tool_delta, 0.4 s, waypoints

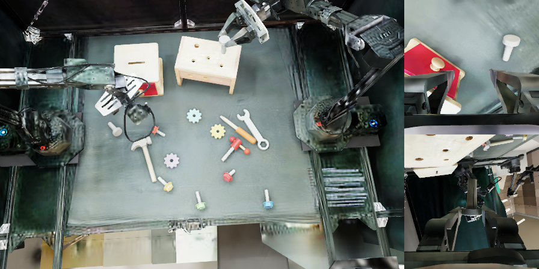R 70 752 523, -85 25 -46, 42 -19 -89, 31. L -250 884 376, -6 99 10, -71 2 -70, 51. Camera 995, 0 96 29, 100 0 0

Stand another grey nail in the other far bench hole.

R524469485503493504469 L500502502499499500499
